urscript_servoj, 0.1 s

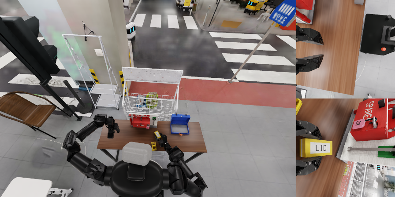R joints 16 -42 22 -116 -33 22 -4, 440 -159 69, 76 41 -51, 47 -88 0, 45. L joints -76 66 -85 -100 -16 -48 -80, 395 287 196, 0 0 -100, -13 99 0, 27. Camera -45 -56 1357, 62 2 -79, 5 -100 1
servoj([0.2804, -0.7287, 0.3772, -2.0298, -0.5792, 0.3864, -0.0668]) # right
rq_move(139) # right
servoj([-1.3300, 1.1473, -1.4750, -1.7421, -0.2788, -0.8379, -1.4013]) # left
rq_move(183) # left

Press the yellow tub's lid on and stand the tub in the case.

servoj([0.2809, -0.7294, 0.3776, -2.0293, -0.5796, 0.3836, -0.0670]) # right
rq_move(255) # right
rq_move(182) # left
